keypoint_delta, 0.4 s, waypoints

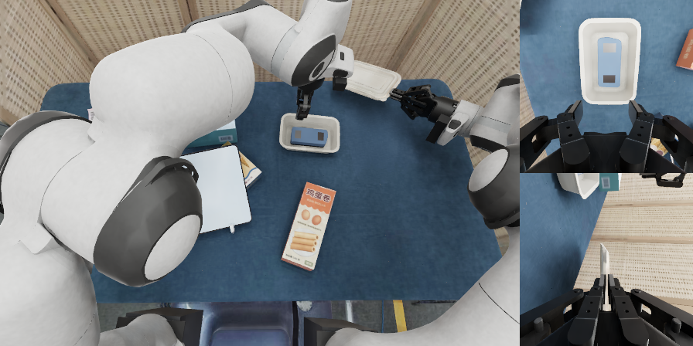R 406 710 546, -80 18 58, -15 -98 10, 4. L 110 655 469, -2 100 2, -10 2 -100, 59. Camera 826, 0 92 38, 100 0 0

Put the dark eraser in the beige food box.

R500500500499496501501505500 L497501494504499492507501501
